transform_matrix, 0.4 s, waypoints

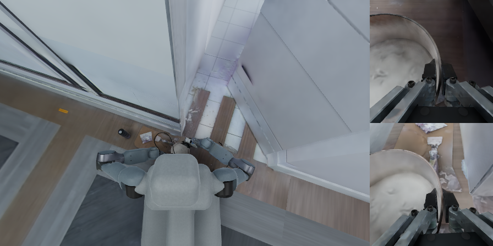R 327 9 97, 15 73 -67, 97 -25 -5, 8. L 161 24 98, -14 -68 -72, -96 26 -6, 6. Camera 37 -33 1549, 32 0 -95, 0 -100 -1
right matrix: 0.207 0.966 0.155 0.327 0.635 -0.253 0.730 0.009 0.744 -0.053 -0.666 0.097; gripper: 0.008
left matrix: -0.226 -0.964 -0.144 0.161 -0.682 0.262 -0.683 0.024 0.696 -0.056 -0.716 0.098; gripper: 0.006

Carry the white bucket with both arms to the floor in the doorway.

right matrix: 0.212 0.964 0.158 0.356 0.638 -0.259 0.725 -0.146 0.740 -0.053 -0.670 0.093; gripper: 0.000
left matrix: -0.223 -0.964 -0.144 0.186 -0.680 0.260 -0.685 -0.128 0.698 -0.055 -0.714 0.098; gripper: 0.000
